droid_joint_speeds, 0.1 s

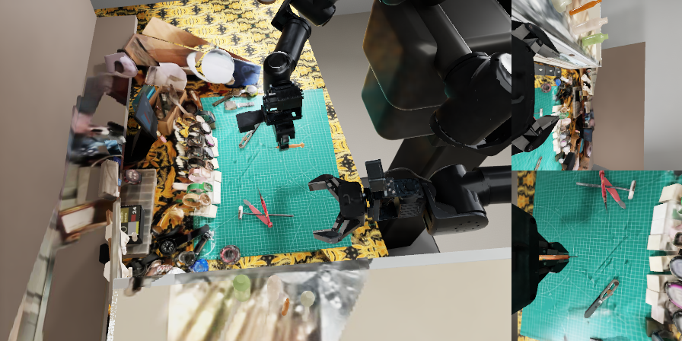R joints -16 -37 57 -111 -124 34 -88, 224 -101 73, -7 -1 -100, 1 -100 1, 8. L joints 70 13 7 -151 10 4 -2, 261 228 290, 96 -15 -24, -16 -99 -1, 107. Camera 430 585 1040, -9 -53 -84, -98 18 0

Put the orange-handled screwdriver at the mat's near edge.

[0.01, 0.13, 0.36, -0.10, 0.06, -0.57, -0.09, 1.00, 0.00, 0.00, 0.00, 0.00, 0.00, 0.00, 0.00, 0.00]
